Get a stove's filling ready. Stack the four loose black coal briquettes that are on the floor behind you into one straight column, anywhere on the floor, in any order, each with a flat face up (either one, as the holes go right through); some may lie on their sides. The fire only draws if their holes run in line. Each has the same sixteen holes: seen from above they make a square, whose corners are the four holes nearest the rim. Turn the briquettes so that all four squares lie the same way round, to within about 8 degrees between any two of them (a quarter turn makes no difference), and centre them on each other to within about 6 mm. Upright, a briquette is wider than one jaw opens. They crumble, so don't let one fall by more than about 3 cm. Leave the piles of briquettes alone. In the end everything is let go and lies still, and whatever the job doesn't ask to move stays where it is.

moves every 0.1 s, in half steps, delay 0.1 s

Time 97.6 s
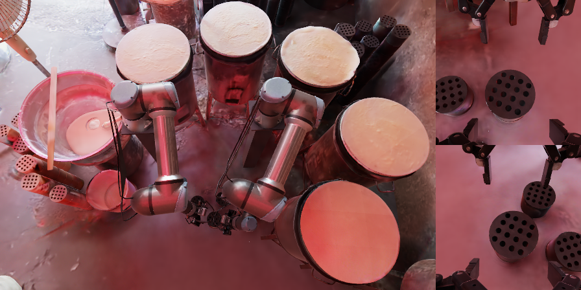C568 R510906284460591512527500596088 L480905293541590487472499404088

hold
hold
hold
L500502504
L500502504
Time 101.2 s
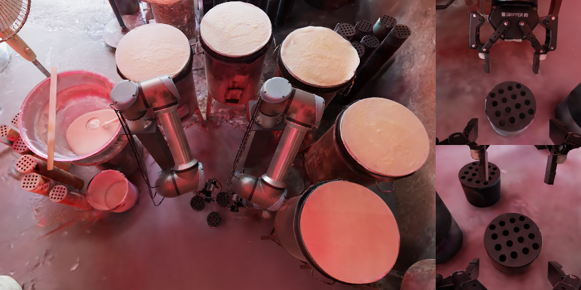C568 R522935322447583518531499595088 L498924329553583482469500405088

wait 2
R500504498 L500510500
R498510498 L502520500
R498516500 L502530500
R498520502 L502538502
R498522502 L502542504
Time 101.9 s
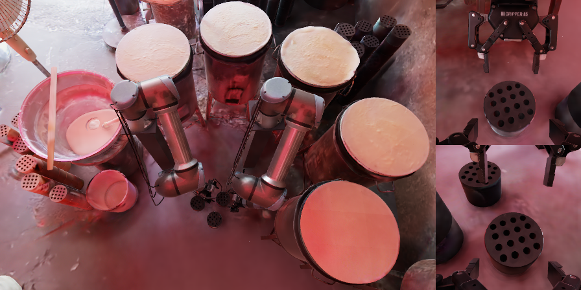C568 R522936321447583517531500595088 L498926328553583482469499405088

R498524502 L502544504
R498524502 L502544504
R498524502 L502544504
R498524502 L502544504
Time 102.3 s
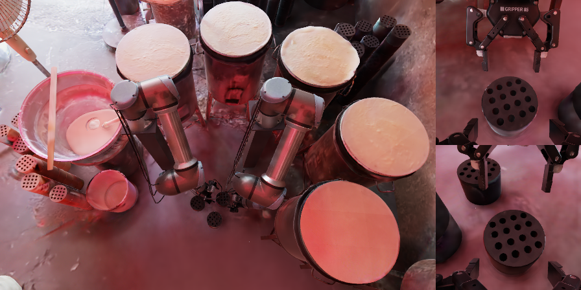C568 R521939322447583518531500595088 L499931328553583482469499405088

R498524502 L502544504
R498524504 L502542504
R496524504 L504542504
R498518504 L502532504
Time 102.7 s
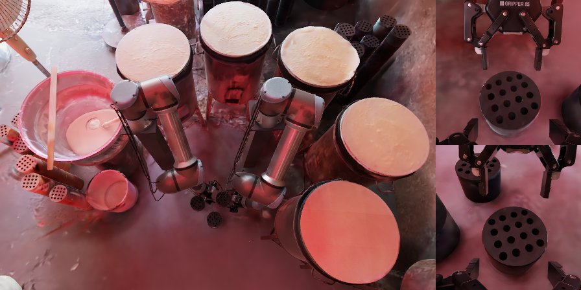C568 R521941322447583518531500595088 L499936328553583482469499405088

R498518502 L502532504
R498516502 L502530504
R498516502 L502528504
R498516502 L504528504
